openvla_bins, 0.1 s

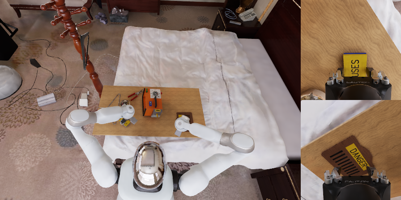R 279 192 1313, 24 10 97, -86 -44 26, 69. L -228 195 1392, -23 38 90, -63 64 -43, 58. Camera 1411, 2 -54 -84

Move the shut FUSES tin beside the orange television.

128 128 128 128 128 128 177 129 126 125 128 128 129 44
